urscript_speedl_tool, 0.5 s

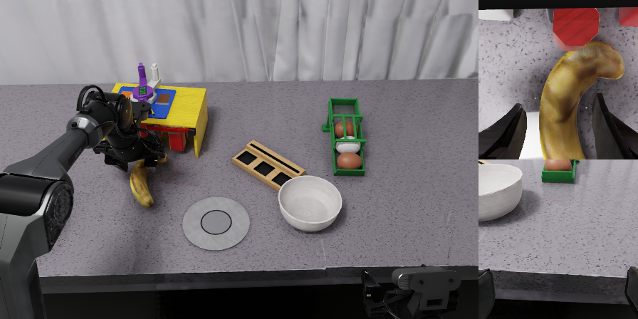R 274 686 428, -10 34 94, 100 4 9, 100. L -218 685 701, 3 94 33, 100 0 -9, 58. Camera 726, 0 69 72, 100 0 0

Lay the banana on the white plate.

speedl(in_tool([0.000, 0.000, 0.000, 0.00, 0.00, 0.00]), a=5) # right
rq_move(0) # right
speedl(in_tool([-0.003, -0.001, 0.016, 0.00, 0.00, 0.00]), a=5) # left
rq_move(106) # left
